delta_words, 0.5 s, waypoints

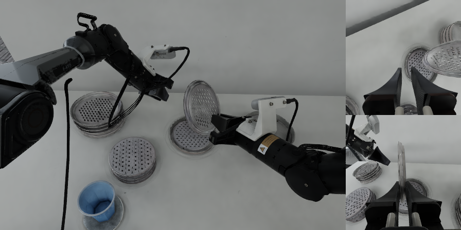R 124 361 343, -51 28 81, 86 24 45, 12. L -23 386 456, 54 82 19, 76 -38 -53, 16. Camera 496, 2 71 70, 100 -3 0

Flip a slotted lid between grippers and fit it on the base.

R left 2 up 1 near 1 tipaway 35 ccw 18 tipright 57 close 12 L right 11 down 10 away 10 tipaway 6 cw 10 open 1
